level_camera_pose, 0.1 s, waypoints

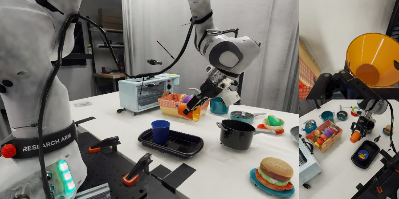R 166 241 677, -52 79 32, -62 -9 -78, 71. Camera 351, -1 26 97, 100 3 0
R541560419448579532438491422071

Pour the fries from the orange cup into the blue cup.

R551568422451582529442494419031
